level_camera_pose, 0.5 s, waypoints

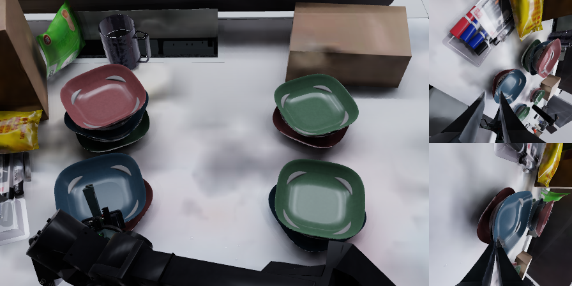R -177 638 316, -22 70 68, -22 -71 67, 4. L -327 576 317, 22 85 47, 36 -52 77, 26. Camera 708, -1 80 60, 100 2 0
R456660329478570568478429567004 L418644329522585547536448577026

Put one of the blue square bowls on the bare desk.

R455649329478570568477429566000 L418644329522585547536448577024
